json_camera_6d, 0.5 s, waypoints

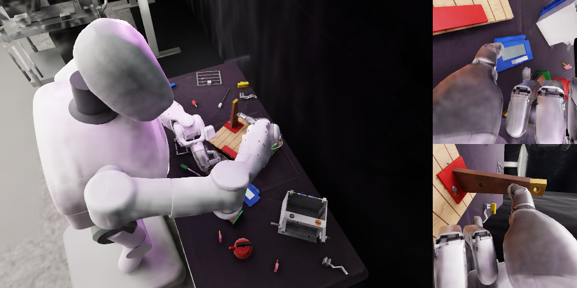R 117 -101 1199, -67 -24 70, -67 -22 -71, 67, tips -61 -55 199, -57 -135 199, -27 -77 97, -7 -80 91, 11 -88 81. L 41 94 1113, 93 29 23, -12 82 -57, 49, tips -53 66 196, -52 125 196, -27 77 97, -6 80 92, 12 87 83. Camera 1063, -1 -56 -83
{"right": {"position": [0.117, -0.101, 1.199], "rotation": [-0.322, 0.947, 0.011, -0.666, -0.218, -0.714], "gripper": 0.067, "thumb": [-0.061, -0.055, 0.199], "index": [-0.057, -0.135, 0.199], "middle": [-0.027, -0.077, 0.097], "ring": [-0.007, -0.080, 0.091], "little": [0.011, -0.088, 0.081]}, "left": {"position": [0.041, 0.094, 1.113], "rotation": [0.351, -0.498, -0.793, -0.118, 0.816, -0.565], "gripper": 0.049, "thumb": [-0.053, 0.066, 0.196], "index": [-0.052, 0.125, 0.196], "middle": [-0.027, 0.077, 0.097], "ring": [-0.006, 0.080, 0.092], "little": [0.012, 0.087, 0.083]}}

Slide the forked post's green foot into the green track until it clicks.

{"right": {"position": [0.117, -0.101, 1.199], "rotation": [-0.322, 0.947, 0.010, -0.666, -0.219, -0.713], "gripper": 0.070, "thumb": [-0.061, -0.055, 0.199], "index": [-0.057, -0.134, 0.199], "middle": [-0.027, -0.077, 0.097], "ring": [-0.007, -0.080, 0.091], "little": [0.011, -0.088, 0.081]}, "left": {"position": [0.040, 0.237, 1.060], "rotation": [0.320, -0.307, -0.896, -0.607, 0.660, -0.443], "gripper": 0.058, "thumb": [-0.054, 0.063, 0.196], "index": [-0.054, 0.128, 0.197], "middle": [-0.027, 0.077, 0.097], "ring": [-0.006, 0.080, 0.092], "little": [0.012, 0.087, 0.083]}}
